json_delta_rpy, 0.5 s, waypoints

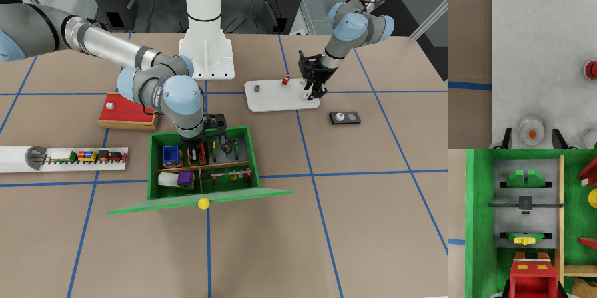R 523 -44 73, -1 1 -100, 100 7 -1, 57. L 244 447 38, 0 1 -100, -100 -6 0, 54. Camera 804 7 707, -41 7 -91, 6 100 5

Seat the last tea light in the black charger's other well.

{"right": {"position": {"x": 0.0, "y": 0.1, "z": -0.2}, "grip": 0.19}, "left": {"position": {"x": 0.0, "y": -2.0, "z": -6.9}, "rotation": {"roll": -0.1, "pitch": 0.0, "yaw": 0.0}}}
